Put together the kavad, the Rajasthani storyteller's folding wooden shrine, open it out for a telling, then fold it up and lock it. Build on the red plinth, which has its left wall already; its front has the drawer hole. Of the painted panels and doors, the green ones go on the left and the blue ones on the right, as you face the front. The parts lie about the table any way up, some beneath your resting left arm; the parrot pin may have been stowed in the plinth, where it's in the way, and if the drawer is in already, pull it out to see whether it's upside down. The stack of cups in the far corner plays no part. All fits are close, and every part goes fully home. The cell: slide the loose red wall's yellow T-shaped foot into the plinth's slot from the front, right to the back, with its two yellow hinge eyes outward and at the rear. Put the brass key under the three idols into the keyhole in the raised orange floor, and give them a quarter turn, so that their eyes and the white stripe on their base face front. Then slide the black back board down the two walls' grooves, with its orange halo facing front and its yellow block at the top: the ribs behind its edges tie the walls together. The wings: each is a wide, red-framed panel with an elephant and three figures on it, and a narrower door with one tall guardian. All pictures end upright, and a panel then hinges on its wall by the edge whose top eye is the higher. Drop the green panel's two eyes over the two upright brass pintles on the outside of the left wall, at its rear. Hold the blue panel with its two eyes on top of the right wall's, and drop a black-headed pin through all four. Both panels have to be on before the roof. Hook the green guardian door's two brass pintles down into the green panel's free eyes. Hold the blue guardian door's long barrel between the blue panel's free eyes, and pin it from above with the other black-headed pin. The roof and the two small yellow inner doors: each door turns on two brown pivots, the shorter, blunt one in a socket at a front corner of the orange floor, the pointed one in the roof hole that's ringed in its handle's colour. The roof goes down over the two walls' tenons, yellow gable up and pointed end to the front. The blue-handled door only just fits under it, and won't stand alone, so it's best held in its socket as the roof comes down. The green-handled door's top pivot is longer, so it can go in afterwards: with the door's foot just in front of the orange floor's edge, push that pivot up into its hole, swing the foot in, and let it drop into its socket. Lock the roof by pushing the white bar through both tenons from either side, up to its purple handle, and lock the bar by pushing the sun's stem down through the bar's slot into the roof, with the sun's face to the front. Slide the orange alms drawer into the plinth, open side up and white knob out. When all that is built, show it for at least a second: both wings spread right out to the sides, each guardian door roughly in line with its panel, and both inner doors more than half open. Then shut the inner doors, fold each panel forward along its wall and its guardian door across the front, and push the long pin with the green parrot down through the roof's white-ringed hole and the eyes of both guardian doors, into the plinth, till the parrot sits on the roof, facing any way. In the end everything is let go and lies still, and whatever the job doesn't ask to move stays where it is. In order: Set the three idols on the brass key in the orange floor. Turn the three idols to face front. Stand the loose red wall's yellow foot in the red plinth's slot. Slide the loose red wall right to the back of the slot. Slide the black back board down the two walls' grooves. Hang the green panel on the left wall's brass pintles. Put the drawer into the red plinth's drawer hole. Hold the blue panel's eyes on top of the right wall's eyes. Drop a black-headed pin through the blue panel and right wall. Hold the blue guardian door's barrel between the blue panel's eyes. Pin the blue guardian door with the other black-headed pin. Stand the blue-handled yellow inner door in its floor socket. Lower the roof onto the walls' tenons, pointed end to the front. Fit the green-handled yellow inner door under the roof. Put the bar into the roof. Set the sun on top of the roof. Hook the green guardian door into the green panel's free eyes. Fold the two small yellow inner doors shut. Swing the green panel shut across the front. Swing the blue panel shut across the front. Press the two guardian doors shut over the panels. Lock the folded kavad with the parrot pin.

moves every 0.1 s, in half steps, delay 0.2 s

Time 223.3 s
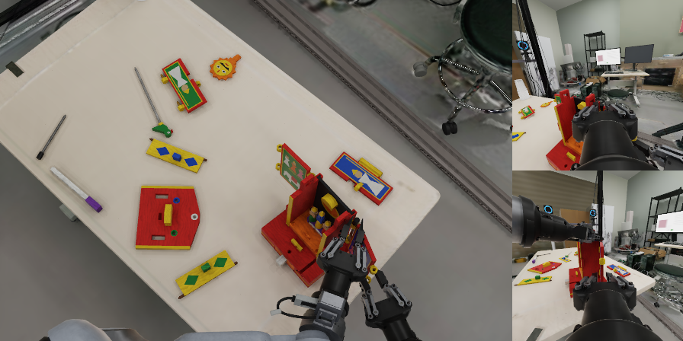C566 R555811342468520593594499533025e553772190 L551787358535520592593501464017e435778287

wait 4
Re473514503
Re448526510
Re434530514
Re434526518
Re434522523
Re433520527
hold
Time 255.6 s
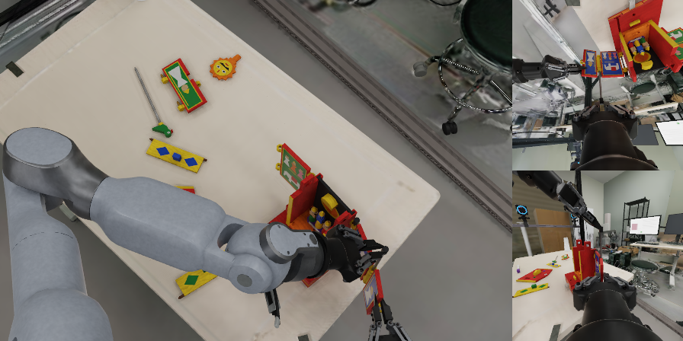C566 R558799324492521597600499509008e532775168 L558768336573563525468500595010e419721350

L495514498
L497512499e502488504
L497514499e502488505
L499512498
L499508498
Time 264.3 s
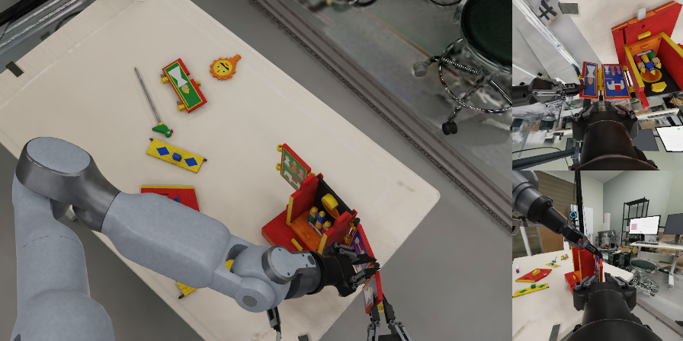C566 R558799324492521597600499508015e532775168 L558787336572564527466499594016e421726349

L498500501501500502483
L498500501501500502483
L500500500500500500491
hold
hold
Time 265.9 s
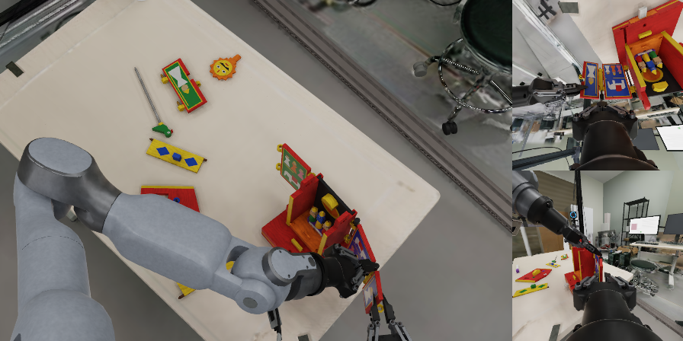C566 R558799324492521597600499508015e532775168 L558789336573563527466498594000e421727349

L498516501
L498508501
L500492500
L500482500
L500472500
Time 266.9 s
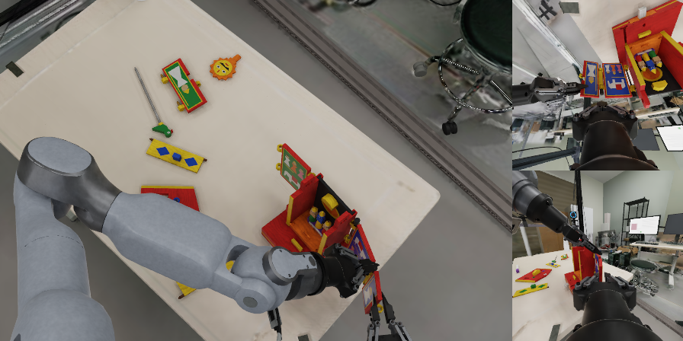C566 R558799324492521597600499508015e532775168 L558787335572563527466498594000e421726349

hold
R500500500500500500485 L493490499
R500500500500500500485 L487480495
R505498502497496499492 L476484500500496496500
R511496504493490499493 L468492506501492493500
R524496509495482498493 L446516515500484491500
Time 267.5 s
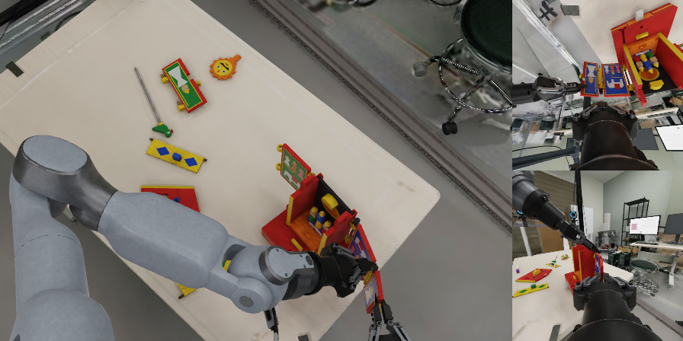C566 R558799324491522597600499509008e535774169 L556784336573562528465499594000e418724349

R534498513499474498493 L434526518501478487500
R542500516499470498493 L416546528502472484500
R545500517499470498493 L408552534501470482500
R535502515500478500493 L400564542502468484500
R527502512500486500493 L403564552503466483500
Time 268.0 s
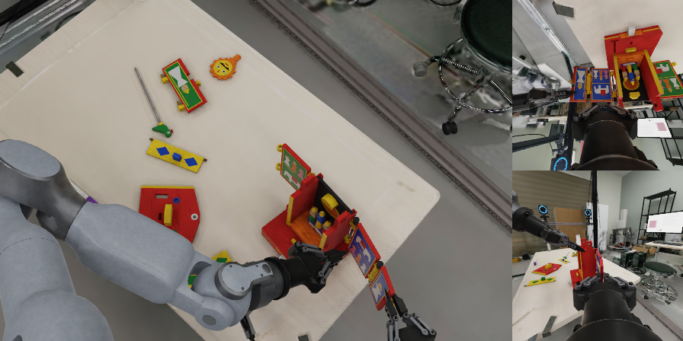C566 R564798327469524592595498533008e548772176 L539789343574550545446504584000e407722345

R511502506500494500517 L404566556502468486500
R506498504500498500517 L404562560503468488500
R506500499503502501515 L407556566507468490500
R514498496508504503505 L408558565506470493500
R519500494511508504500 L409552567505474496500
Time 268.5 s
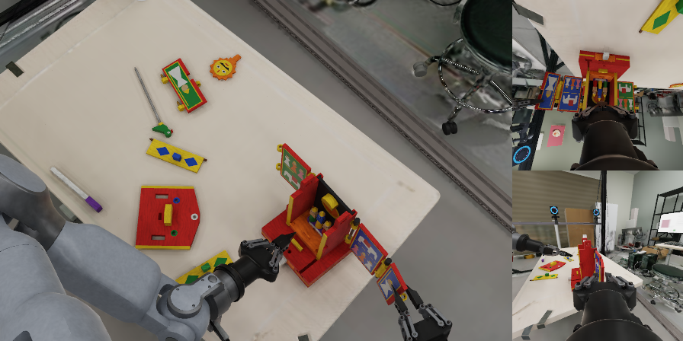C566 R568798328464524590592498538023e554771182 L516801359564536568424511565000e400724340

R521502493509508505500 L408548569506476499500e475510478
R521500493509508505500 L405542573504478505500e471502478
R524500494511508504500 L404540573502480505500
R519504489511510504500 L401534572501484508500
R516504486511510504500 L395536569500486511500
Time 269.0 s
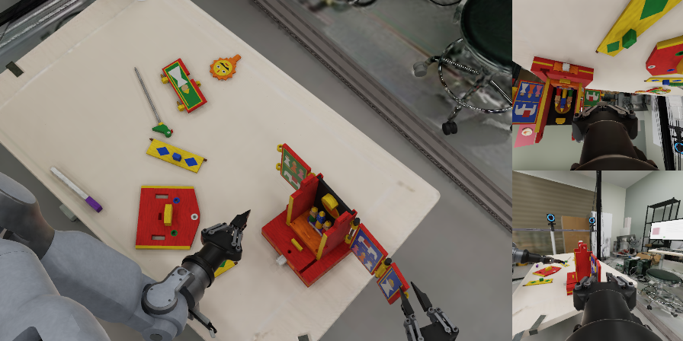C566 R572798327469514594595498532024e551772181 L494812376549533581413510548000e395725335

R511504484511508504500 L394532567500488511500
R512502484511508504500 L393532565499490512500
R512502484511510504500 L392532561497492512533
R512504484510510502500 L393530559496496511533
R509504485508508503500 L406528550497498508526
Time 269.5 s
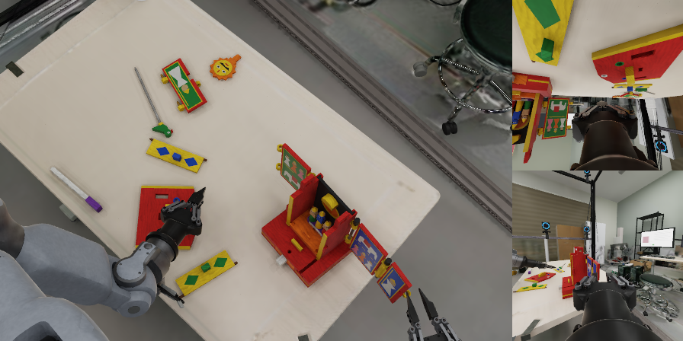C566 R575798324476503597597498524024e547773178 L469821391538539584408503540006e387719331

R510502487506506504500 L416526548497498508508
R506502493 L443522539498498505500
R503502497 L461518535
L484516527e487522475
L498514525e484530470
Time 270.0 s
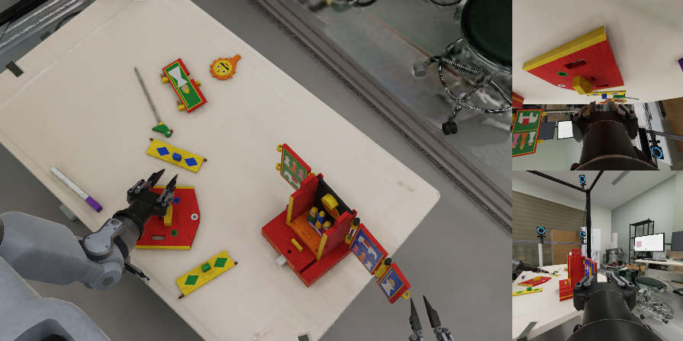C566 R576798322480499598598498520024e543774177 L452827401535543583408500539032e383715328

L498504516
L496500506
hold
hold
hold
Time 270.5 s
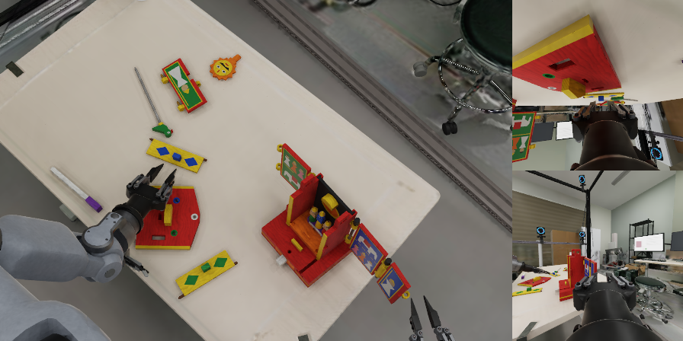C566 R577798322480498598598498520024e543774177 L452828405535543583408500538032e382720325

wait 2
L505506511
L510512522
L513514529
L513512529e498538475
L511510526e496536471
L504510524
L502508519
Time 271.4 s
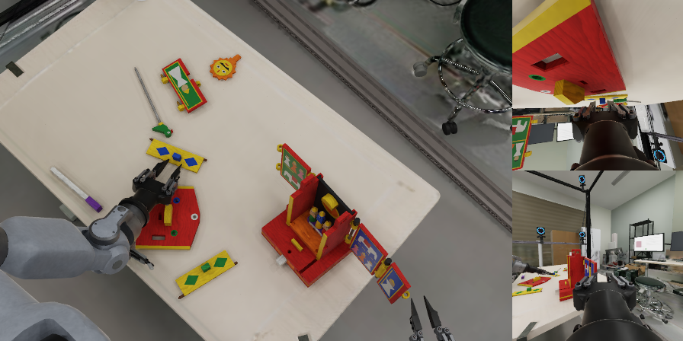C566 R576798322480498598598498520024e543774177 L455831410535543583408500539032e382725322

L504504514
L503502507e497514484
Le495510485
L497502499498500501473
L499502498498500501473
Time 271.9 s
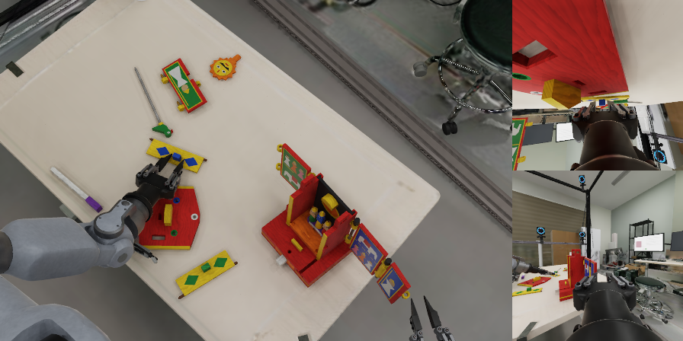C566 R576798322480498598598498520024e543774177 L456832413535543583408500539032e382729320

L500500500500500500483
L502500499500500500489
L502500499500500500489
L502500499500500500489
hold
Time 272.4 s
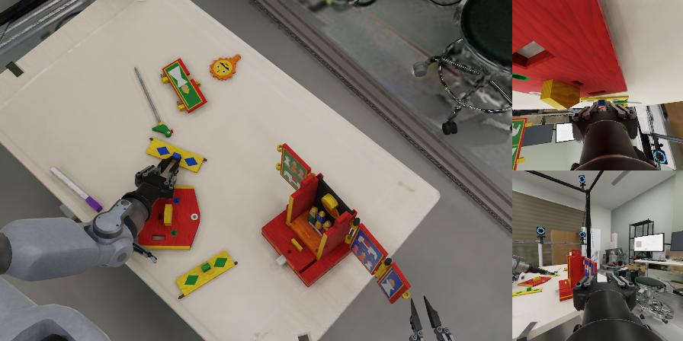C566 R576798322480498598598498520024e541775178 L455832413535543583408499539017e382729319

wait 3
Re476510515
Re452520530
Re441522539
R506498499e443520543
R506498499
R506498499
hold
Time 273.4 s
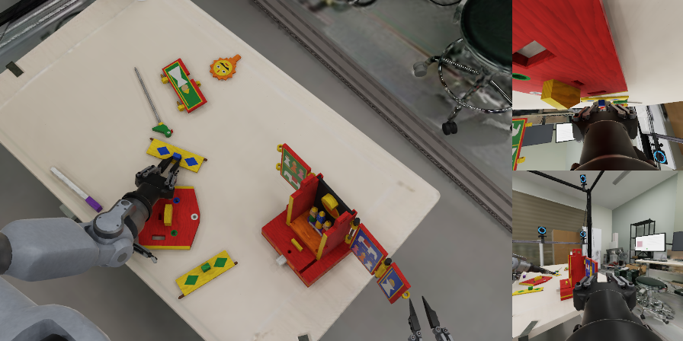C566 R576798322480498598598498520024e533778184 L455833413535543583408499539017e382729319

hold
hold
R497510497498494501495 L500486500
R492518492494490501495 L500472500
R492534486487480501500 L500458500498500495490
R484548483484472503500e577480496 L503452497495500489490e479462496
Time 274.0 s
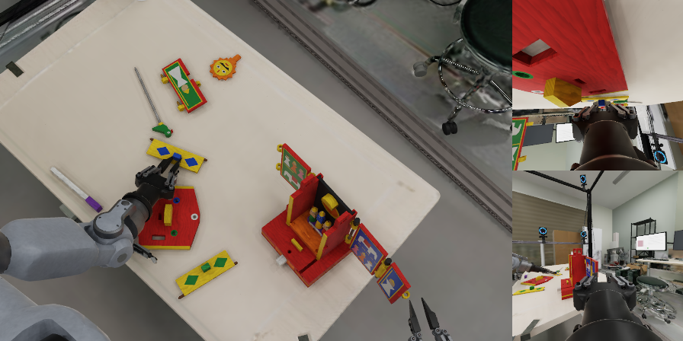C566 R576800320477500597597500523021e536778186 L455830413535544583408499539017e381727319

R486568482480464500500e601470514 L509450485489502474490e472462486
R477586477479456496500 L512452477482502460490
R478586486483456497500 L511450471476502447490
R479588492487458495500 L515448465471500440490
R476576504495468493500e568458594 L513452461466498438490e461500432
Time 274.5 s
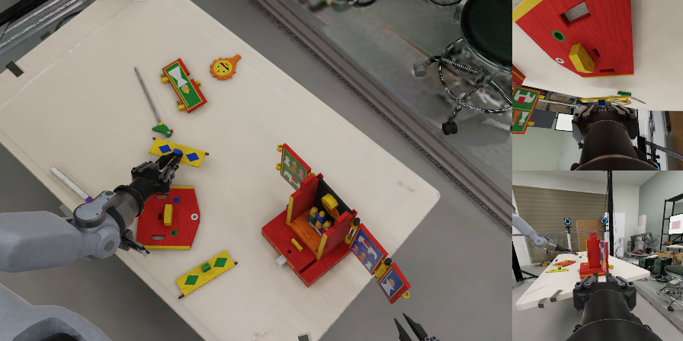C566 R569817315445515582583504555020e553772193 L459819408549542576413532538017e375718316

R476562511500476491500e552458587 L516456458461498436490e463516422
R468552508500488491500 L511456460457496438490
R464532518506500493500 L516456462458496440490
R446520517508512494500 L519462459454496441490
R431506522509522496500 L519468454451496443490
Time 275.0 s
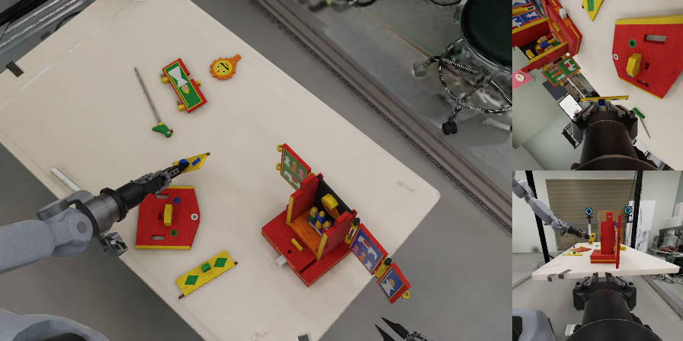C566 R562831317433519572573498568020e560767205 L465809396570534562447584514017e369718304

R420494516507530497500e440536380 L520468456447496445490
R419482514504534498500e435526378 L521472454445496446490
R410476505500534500500 L525472454444496448490
R409468507499538503500 L527476453442496449490
R422470502497536503500 L531482451442498453490
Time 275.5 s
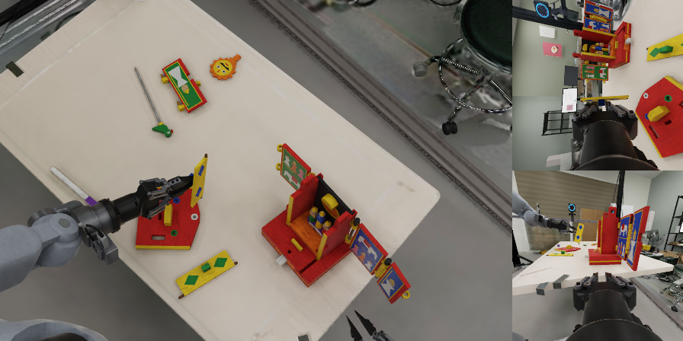C566 R545832322458519589590494544020e545774185 L471802383583523550495594466017e367720297

R431470502498532505500 L531486451441498456490
R452474501500522504500 L533486455443498460490
R465482500500514504500e473496475 L533490455444498462490
R489490500499508503500e501496487 L533492457444500463490
R491494500 L533494457446500467490
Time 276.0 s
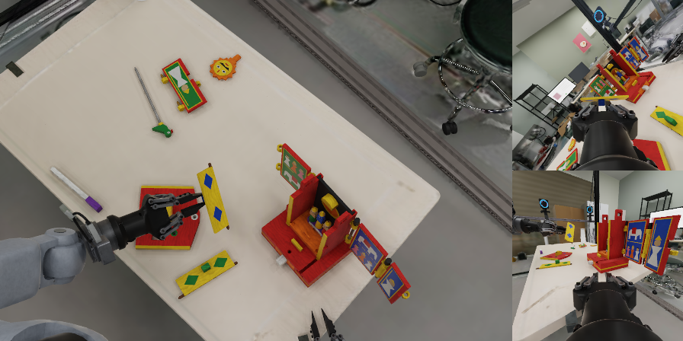C566 R532828322481521596598498519020e527776170 L479797371589512544529558424017e367721297

L534494459446500467490e504514498
L536496458444500468490e504528479
L538496461441498465490
L544496461438498464490
Re517498499 L549502457434498464490e510542474
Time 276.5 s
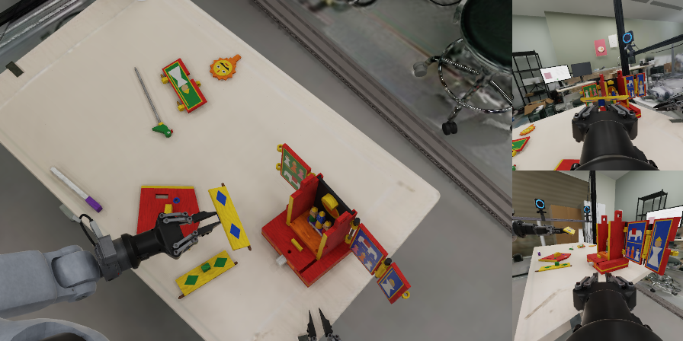C566 R531827322482521596598499519020e528776169 L488796360591505540540500408017e369724297

Re517496499 L552504455429498464490e509558441
L554500465428494462490
L559500470430494461490
L562508468430496461490e527564453
L563512470429494464490e532564449
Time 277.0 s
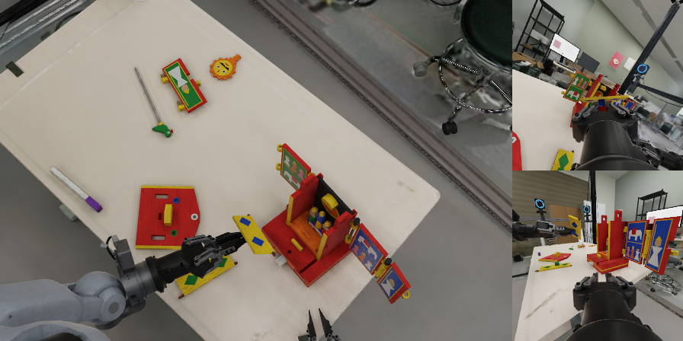C566 R531827322482521596598499519020e530775169 L501796350591501541531434432017e373735290

L565514480432492465490
L571514482432492465490
L567516494443492471490
Re513498501 L562518501455492478490
Re515498500 L551518517475494487490
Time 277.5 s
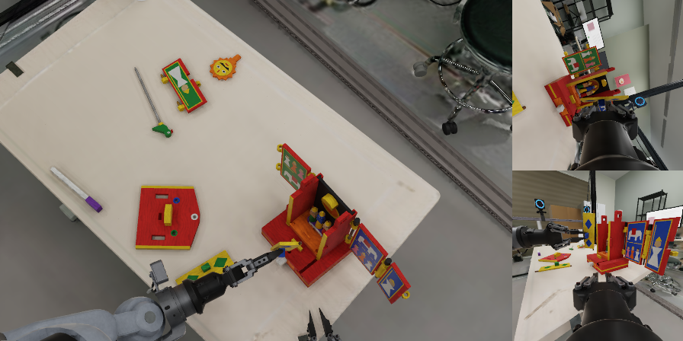C566 R531827322482521596598499519020e530775169 L518800345588499547507401486017e381750281

L545514522488498492490
L531512526495500498490
L523512523
L510508513
L504506505
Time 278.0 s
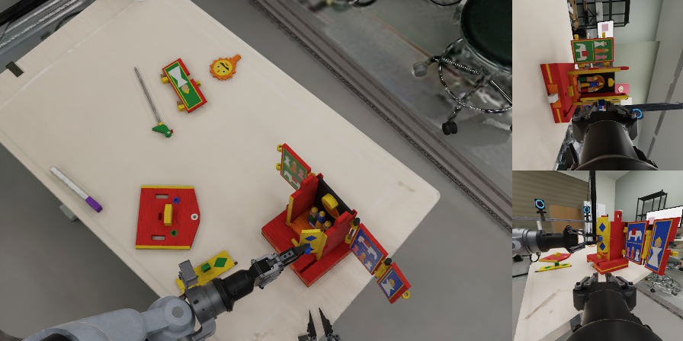C566 R531827322482521596598499519020e531775169 L528803350587499549500400498017e390758281

L498506501
L498506501
L498504501
L498504501
L498504501
L498504501
L498504501
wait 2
L498508501
L497514503
L499512503
L500508500
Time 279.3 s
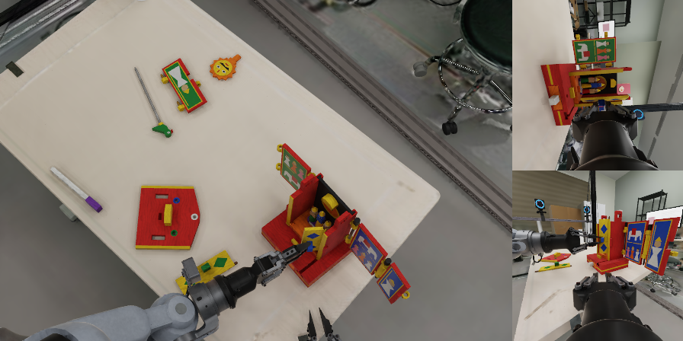C566 R531827322482521596598499519020e531775169 L528804350587500549501400499017e391759281

L499504498
L497504497
L498504501
L500504504
L503504503
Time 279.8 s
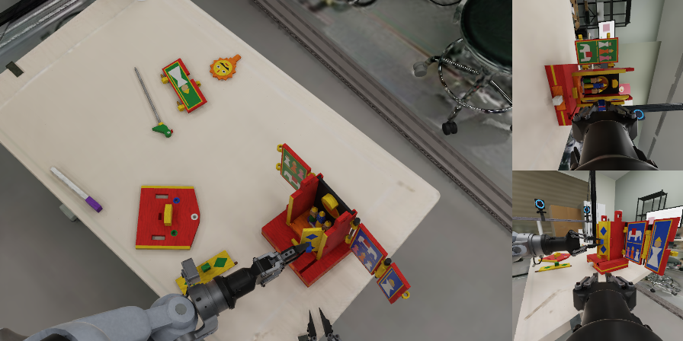C566 R531827322482521596598499519020e531775169 L528805351587499549500400498017e392760281

L505504502
L504504498
L500506496
L497506497
L495506498
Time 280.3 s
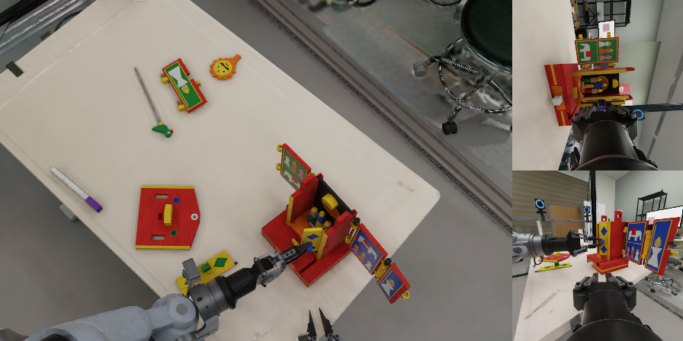C566 R531827322482521596598499519020e531775169 L528806351587499549500400498017e392760281

L497508499
L501506502
L501506502
L500506500
L500506500
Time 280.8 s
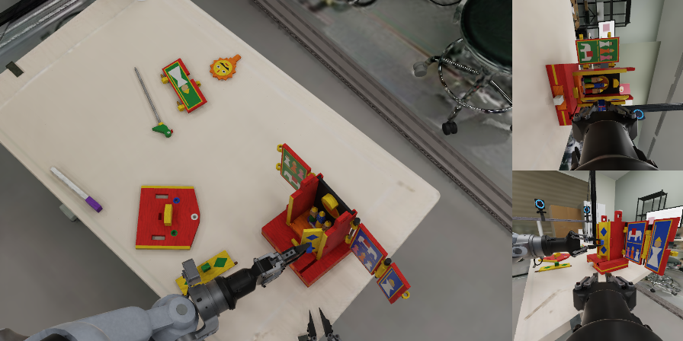C566 R531827322482521596598499519020e533775169 L528806350587499549500400498017e392760281

L500504500
L500504500
L500504500
L500504500
L500504500
L500504500
L500504500
L500504500
L500504500
L500504500
Re530494500 L500504500
Re559486500 L500504500
Re571482503 L500504500
R494502501e562482506 L500504500
R494502501 L500504500
R496502500 L500504500
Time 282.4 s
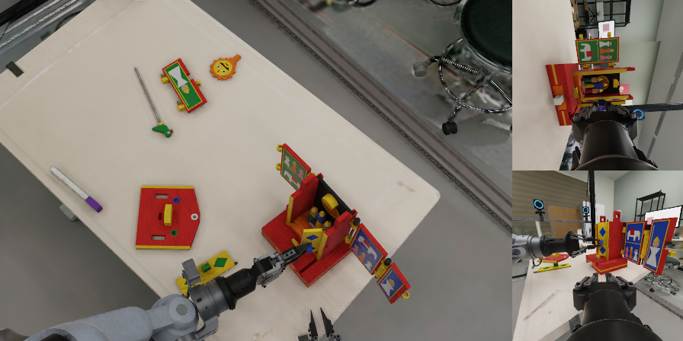C566 R531827322482520596598500518020e541772169 L528806350587499549500400498017e392760281

L500504500
L500504500
L500504500
L500504500
L500504500
L500504500
L500504500
L500504500
L500504500
L500504500
L500504500
R507502510 L500504500
R513504520501504502500 L500504500
R527500541503506503500 L500504500
R539498553503508503500 L500504500
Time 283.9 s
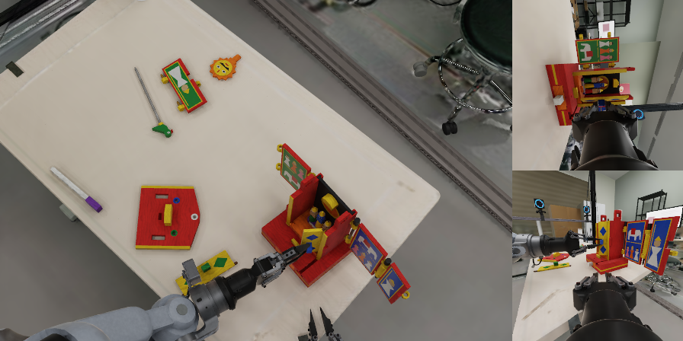C566 R532827324482520596598500518020e545772172 L528806350587499549500400498017e392760281

R555486570505508502500 L500504500
R559480579506508504500 L500504500
R556470576510506502500 L500504500
R547466567509504500500 L500504500
R527466545509504500500 L500504500
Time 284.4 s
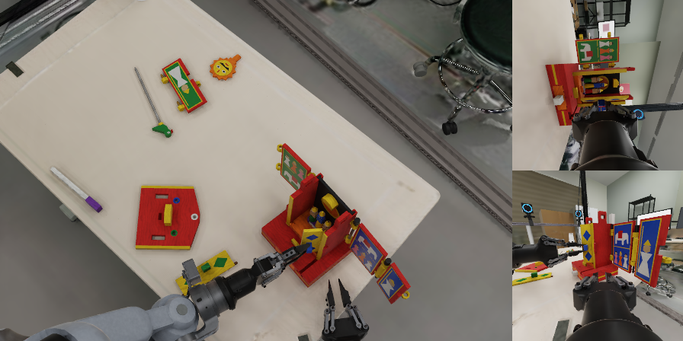C566 R544823341488514598599502512020e545775184 L528806350587499549500400498017e392760281

R509460531511504500500 L500504500
R484464509510502498500e504498500 L500504500
R472462497510502498500e503498488 L500504500
R445464479511502500500 L500504500
R428468466511502500500 L500504500
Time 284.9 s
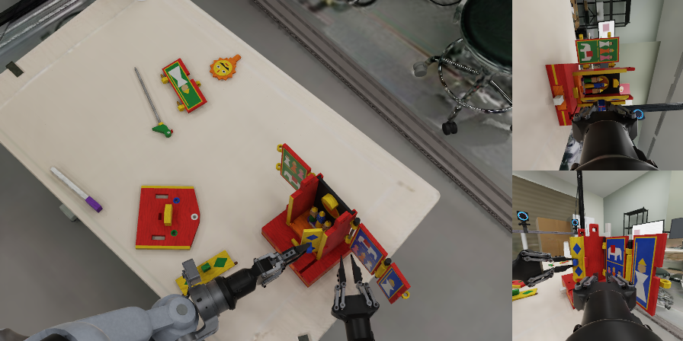C566 R546814348492506599600500508020e545775188 L528806350587499549500400498017e392760281

R424480462509500500500 L500504500
R434482466506502499500 L500504500
R450490481 L500504500
R460494494503500501500 L500504500
R481494511e505500511 L500504500
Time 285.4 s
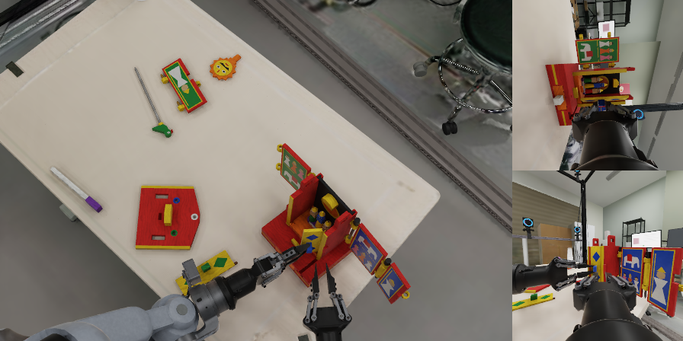C566 R530809340494500600600498506020e541776182 L528806350587499549500400498017e392760281

R488498518e511500519 L500504500
R498498514 L500504500
R500498504 L500504500
L500504500
L500504500
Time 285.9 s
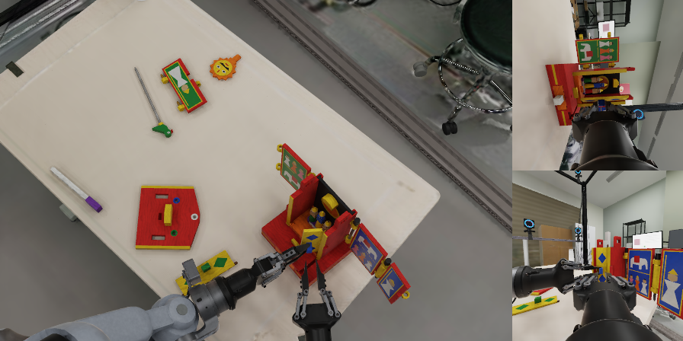C566 R528808343494499600600498506020e540776184 L528806350587499549500400498017e392760281

L500504500
L500504500
L500504500
L500504500
L500504500
L500504500
L500504500
L500504500
L500504500
R499500507 L500504500
R498500514 L500504500
R498500521 L498504501
R500500520 L500504500
R501500513 L500504500
R500500511e517496514 L500504500
R499500513e519496518 L500504500
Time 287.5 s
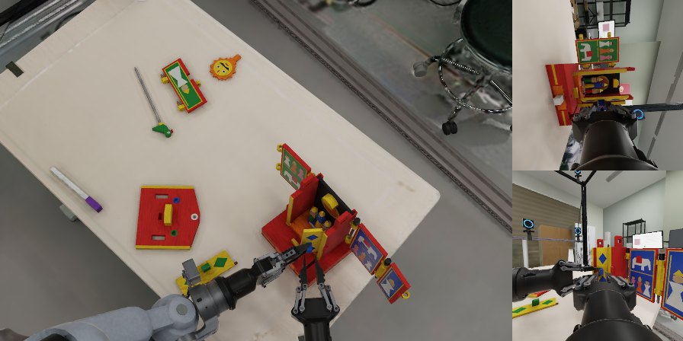C566 R528808346494499600600499506020e540777186 L528806350587499549500400498017e392760281

R501500513 L500504500
R499500513 L498504501
R500500515 L500504500
R502498514 L500504500
R503500507e513496510 L500504500
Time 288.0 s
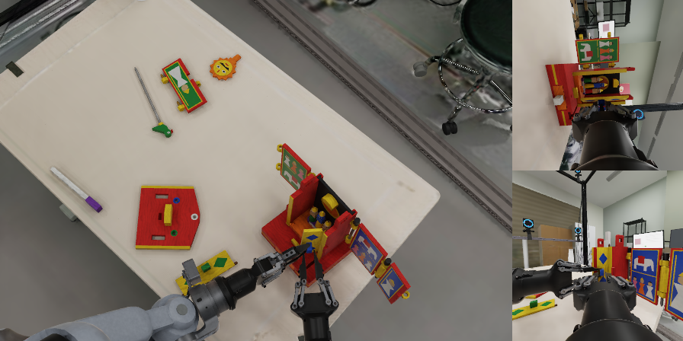C566 R527808349494499600600499506020e542776189 L528806350587499549500400498017e392760281

Re514496507 L500504500
R501500502500500500481 L500504500
R501500502500500500481 L498504501
R501500502500500500489 L500504500
R501500502499500498491 L500504500
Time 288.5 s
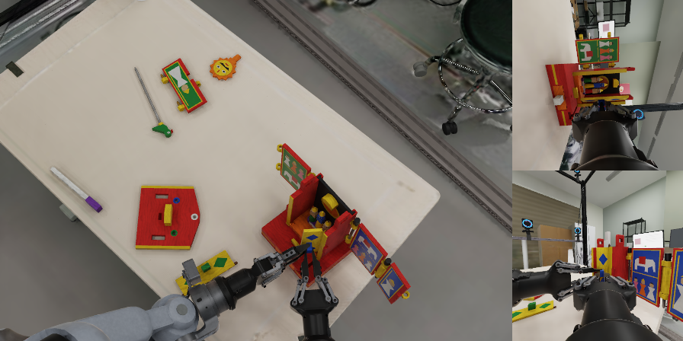C566 R528808349494499600600499506010e543776190 L528806350587499549500400498017e392760281

R501500502499500498491 L498504501
R501500502500500500491 L498504501
L500504500
L500504500
L498504501
L498504501
L500504500
L500504500
L498504501
L498504501
L500504500
L500504500
L498504501
L498504501
L500504500
R500502500 L500504500498500501519
L498504501498500501519
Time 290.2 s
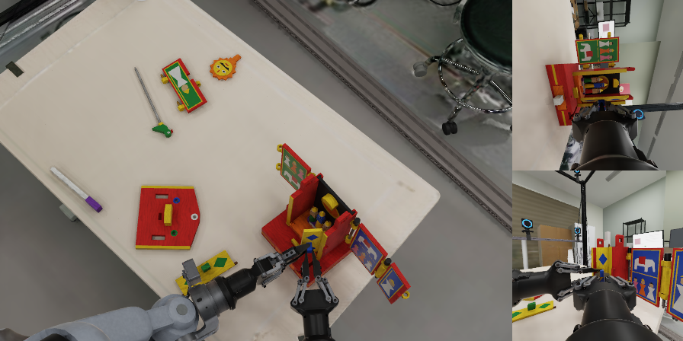C566 R528808349494499600600499506011e543776190 L528806350587499549500400498017e392760281

L498504501498500501515
hold
hold
hold
hold
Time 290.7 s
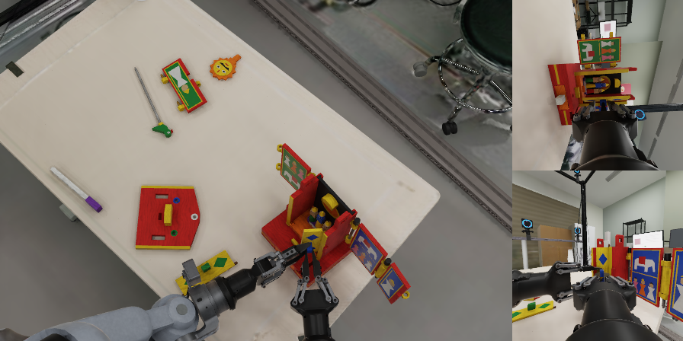C566 R528808350494499600600499506011e544776191 L528807351587500549501400499035e391760281

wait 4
L489498494
L479498487
R500502500498494501491 L462500478
R500504500496488502491 L450500472
R501504497497480499491 L452502480500500504500
R502504495499476498491e553480511 L460502489499500507500
R503504492499474498491e555478515 L461500506501498517500
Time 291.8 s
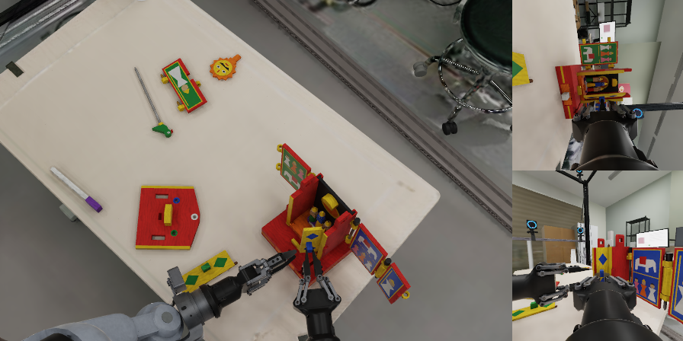C566 R527808350486500599599500514011e548774192 L519807345587501549502400500035e385754279

R503504492499474498491 L456504515501496528500
R506504493500474500491 L446500526503496540500
R506504493499474498491 L439498529501496548500
R505504496499480498491 L433492532505498550500
R505504496499486498491 L431494531506498554500
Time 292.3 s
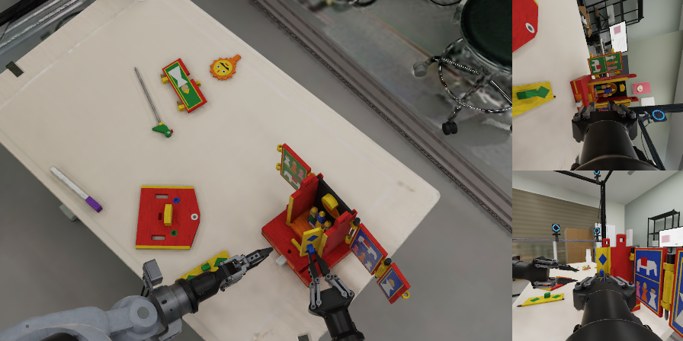C566 R528808348463500593593500537011e557770196 L505810351581527552531405500035e375741283

R503504497500494500491 L427496528509496555500e470426540
R502504499 L427494524511496554500e479438536
R501504497 L422500517513494553500
R501504497 L422502517515494553500
R499504498 L422510511512494552500
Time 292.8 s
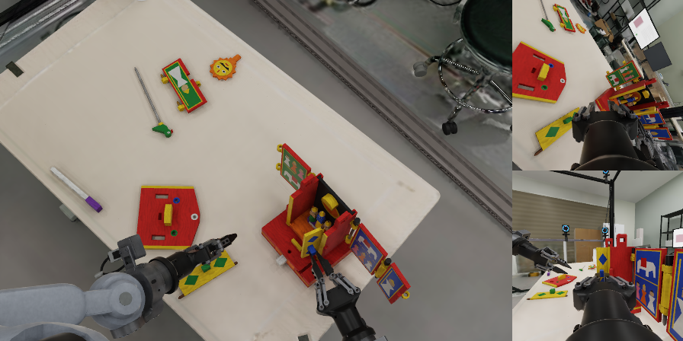C566 R529808348458500591591499542011e560769199 L485811359556558559574433496035e368724295

R499504498 L422512511512494552500
R501504497 L422518511508496553500
R501504497e509494500 L424522516506496552500
R501504497e509494500 L435522522503498547500e520520530
R499504498 L443526525501498541500e521526522
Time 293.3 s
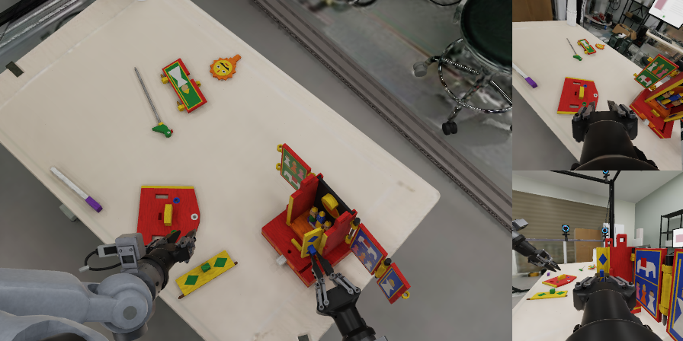C566 R529808348458499591591500542011e560768199 L463816362519572567597477497035e370719306

R499504498 L460526529500498529500
R499504498 L474526529499498518500
R499504498 L485524524500498509500
R501504497 L494522520
R499504498 L500514509
